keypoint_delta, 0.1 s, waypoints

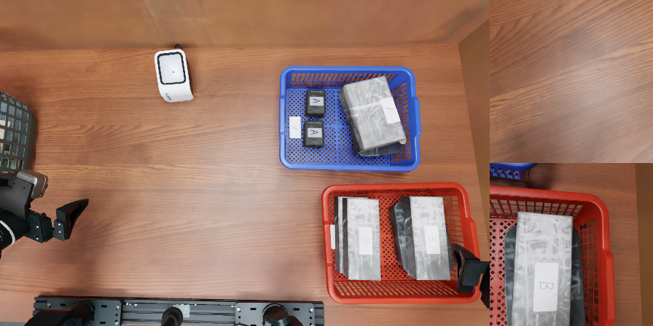R 413 464 -98, 19 85 49, 98 -22 1, 96. L -405 505 -1, 20 83 52, 94 0 -35, 97. Camera 699, -4 99 13, 100 4 0

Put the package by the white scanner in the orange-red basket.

done
